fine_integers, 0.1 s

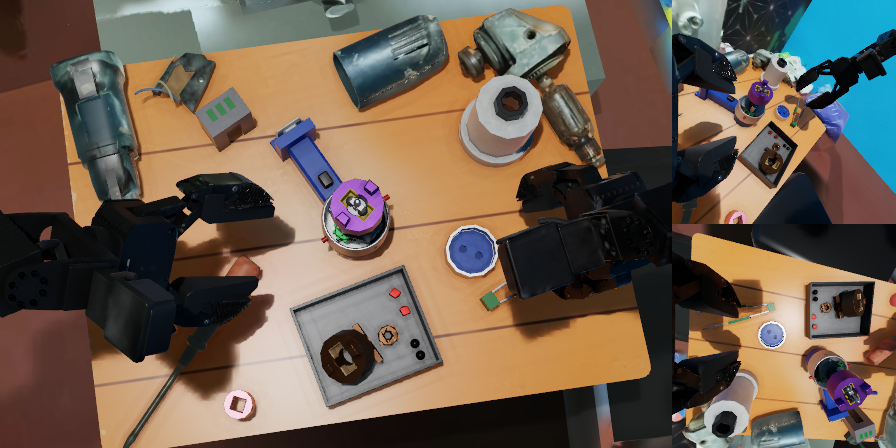R 378 -160 76, 9 27 -96, 91 36 19, 49. L 338 106 135, 21 -74 -64, -86 17 -48, 63. Camera 192 28 1016, 19 1 -98, 7 -100 0
37834,-15992,7555,-16779,-25309,-4317,4900,33834,10615,13452,14511,-21900,11772,6255

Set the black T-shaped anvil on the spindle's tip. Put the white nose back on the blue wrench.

38896,-15915,8077,-17369,-23666,-5885,5750,33196,12056,13109,12808,-23752,11864,5708
